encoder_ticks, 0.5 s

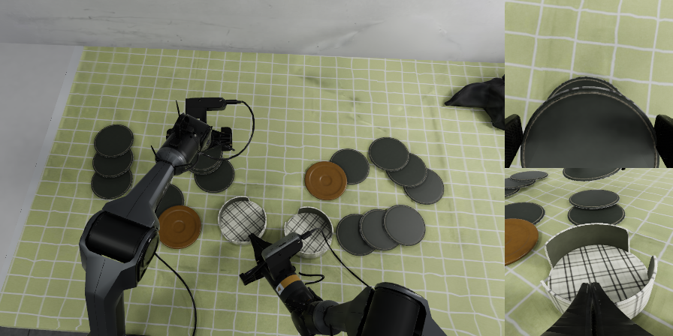R joints 67 117 -35 36 -60 -7, 255 44 45, 76 54 -35, 57 -82 -2, 0. L joints -16 118 -92 12 45 -29, 485 183 77, 41 5 -91, 10 -100 -1, 96. Camera 17 44 931, 43 1 -90, 5 -100 1
2815,3379,1654,2461,1365,1971,0,1864,3394,1000,2180,2566,1716,96

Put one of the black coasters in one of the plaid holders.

2819,3401,1668,2455,1392,1977,0,1773,3287,1160,2300,2471,1561,91
